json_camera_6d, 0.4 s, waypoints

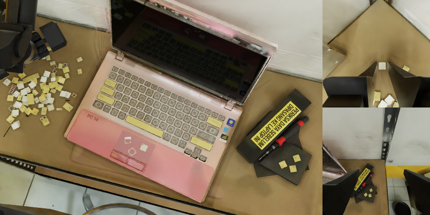R 354 34 630, 18 -50 85, 97 24 -6, 85. L -322 -131 935, -21 -9 97, 86 -49 14, 20. Camera 877, 0 -28 -96
{"right": {"position": [0.354, 0.034, 0.630], "rotation": [0.176, -0.829, -0.530, 0.968, 0.243, -0.059], "gripper": 0.085}, "left": {"position": [-0.322, -0.131, 0.935], "rotation": [-0.464, -0.867, -0.183, 0.860, -0.490, 0.141], "gripper": 0.020}}

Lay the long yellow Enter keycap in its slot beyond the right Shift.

{"right": {"position": [0.354, 0.034, 0.630], "rotation": [0.177, -0.829, -0.531, 0.968, 0.243, -0.058], "gripper": 0.085}, "left": {"position": [-0.321, -0.108, 0.886], "rotation": [-0.414, -0.904, -0.108, 0.900, -0.424, 0.099], "gripper": 0.046}}
